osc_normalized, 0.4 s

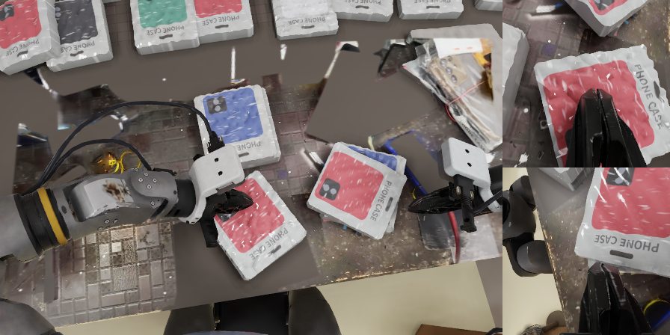R 227 -238 86, -9 69 -72, 93 -19 -30, 0. L 240 3 74, 10 -74 -66, -93 -31 21, 0. Camera 101 -3 674, 30 0 -95, -1 -100 0

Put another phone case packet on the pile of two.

[0.000, 0.000, 0.000, 0.000, 0.000, 0.000, 1.00, 0.241, -0.377, 0.010, -0.044, -0.184, -0.194, 1.00]
